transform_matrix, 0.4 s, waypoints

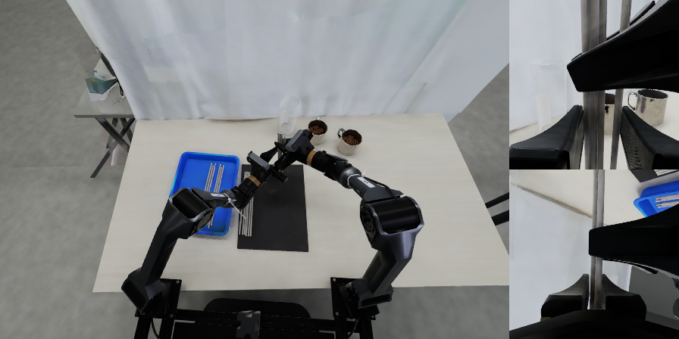R 461 -87 194, 64 68 -36, -75 66 -9, 10. L 450 -90 150, 75 -65 7, -65 -76 0, 31. Camera -39 -18 928, 48 2 -88, 0 -100 -2
right matrix: -0.177 -0.749 0.639 0.461 -0.327 0.657 0.679 -0.087 -0.928 -0.089 -0.361 0.194; gripper: 0.010
left matrix: -0.054 -0.654 0.755 0.450 0.051 -0.757 -0.652 -0.090 0.997 0.004 0.074 0.150; gripper: 0.031

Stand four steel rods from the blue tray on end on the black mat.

left matrix: -0.036 -0.654 0.756 0.453 0.036 -0.757 -0.653 -0.091 0.999 0.003 0.051 0.140; gripper: 0.030
